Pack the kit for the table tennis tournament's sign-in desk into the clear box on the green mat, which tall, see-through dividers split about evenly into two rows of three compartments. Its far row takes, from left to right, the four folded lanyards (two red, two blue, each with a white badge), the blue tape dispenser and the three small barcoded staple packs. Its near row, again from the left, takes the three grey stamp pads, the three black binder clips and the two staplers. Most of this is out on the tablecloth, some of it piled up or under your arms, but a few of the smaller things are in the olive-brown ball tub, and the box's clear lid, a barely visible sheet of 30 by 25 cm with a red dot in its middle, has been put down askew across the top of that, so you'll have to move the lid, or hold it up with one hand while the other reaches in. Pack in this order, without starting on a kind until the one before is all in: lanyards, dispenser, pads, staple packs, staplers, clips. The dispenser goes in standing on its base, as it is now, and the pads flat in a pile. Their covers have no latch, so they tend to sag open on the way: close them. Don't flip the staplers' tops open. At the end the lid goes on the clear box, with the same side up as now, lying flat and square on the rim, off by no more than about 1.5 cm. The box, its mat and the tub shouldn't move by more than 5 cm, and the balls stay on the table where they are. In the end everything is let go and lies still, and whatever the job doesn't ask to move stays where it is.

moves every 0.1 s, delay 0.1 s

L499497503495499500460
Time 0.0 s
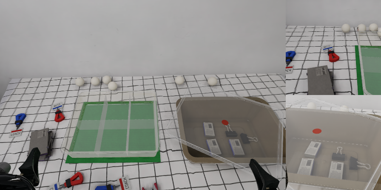C547 R573600293489534593599497512100 L424594296491525596600501509100

L498495505490499500460
L495489512484497500460
L492485517480496500476
L487484525478494500489
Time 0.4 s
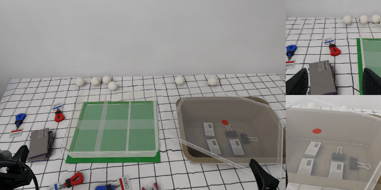C547 R573600293489534593599497512100 L423591298489540591599503511043

L484486530477494501500
L480490535477494501500
L479494536478495500500
L485497527484496499500
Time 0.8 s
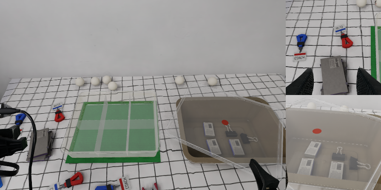C547 R573600293489534593599497512100 L417587309481562576598509516042

L484502527486497498500
L481506529485496497500
L480506530485497497500
L479510530485497496500
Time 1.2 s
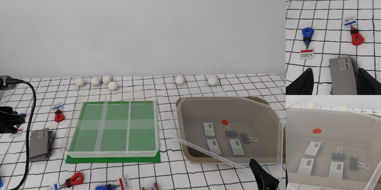C547 R573600293489534593599497512100 L411588318480575563598511518042

L477514529485497496500
L477516529486498495500
L476519527487498495500
L476522525487498494500
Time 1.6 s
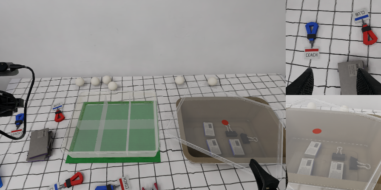C547 R573600293489534593599497512100 L403594327481585549598510519042

L476522523488498494500
L476525521489498494500
L476527520489499494500
L477527518490499494500
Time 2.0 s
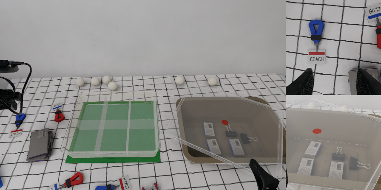C547 R573600293489534593599497512100 L394602335485592536598508520042

L478529516491499493500
L479528513492499493500
L482526510493499494500
L486521508494500495500
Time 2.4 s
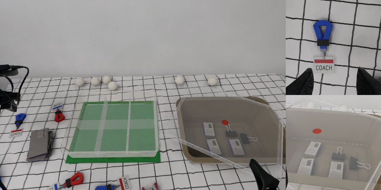C547 R573600293489534593599497512100 L387612339491596527598504521042

L490517506496500496500
L493514505497500496500
L495512503498499496500
L496509503498499497500
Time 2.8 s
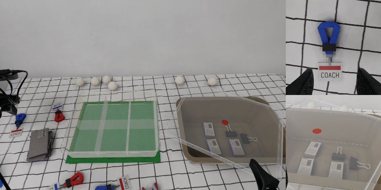C547 R573600293489534593599497512100 L383618341494597523598501520042

L497508502
L497507503
L497507502499500498500
L497507503
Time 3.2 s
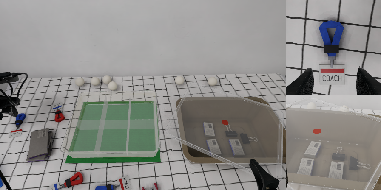C547 R573600293489534593599497512100 L382621341495598521598500520042

L498505503
L499502503
L500500503
L500499503
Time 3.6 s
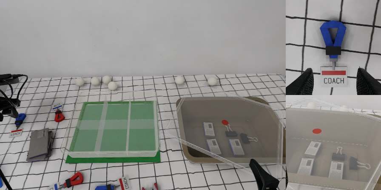C547 R573600293489534593599497512100 L382622341496598520598500520042

L500499502
L500499502
hold
hold
hold
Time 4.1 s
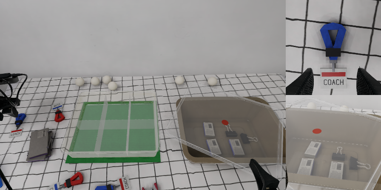C547 R573600293489534593599497512100 L381622341496598521598499521042

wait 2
L498507505
L496514511
L496523512
L497527511
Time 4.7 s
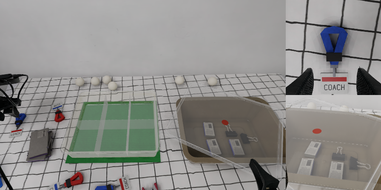C547 R573600293489534593599497512100 L380626343497598520598499521042

L498526508
L499523506
L501518503
L502515501
